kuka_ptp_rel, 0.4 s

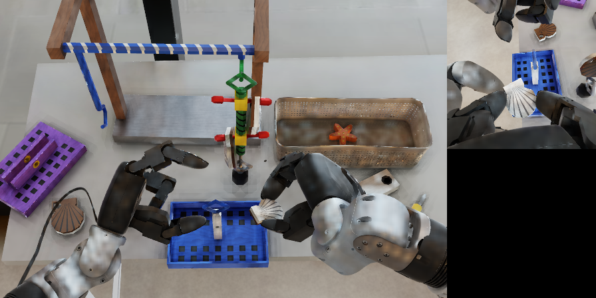R joints -55 -44 51 -24 84 73 -64, 286 -29 123, -10 72 -68, 99 3 -12, 31, tips -21 80 124, -19 118 116, -53 60 56. L joints -21 50 -53 5 -25 -35 31, 291 61 155, 10 -99 -11, 79 1 62, 59, tips 6 48 129, 6 117 134, 42 40 58. Camera -3 -1 702, 55 5 -83, 6 -100 -2

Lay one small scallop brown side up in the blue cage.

R: PTP_REL {A1 2.30, A2 -8.56, A3 -9.37, A4 -2.49, A5 5.37, A6 -4.35, A7 10.33}
R: GRIP(0.0)
L: PTP_REL {A1 -2.94, A2 -0.41, A3 0.53, A4 0.73, A5 9.58, A6 -1.83, A7 1.78}
L: GRIP(55.3)
